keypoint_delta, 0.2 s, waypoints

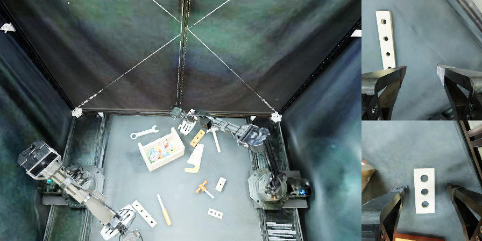R 67 1215 567, -30 94 15, 43 -1 90, 58. L -202 1120 53, 11 99 -7, -70 3 -71, 42. Camera 1227, 4 89 45, 100 -4 0

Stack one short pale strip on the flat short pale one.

R500500500502501504498501496 L500500500497500497503500503
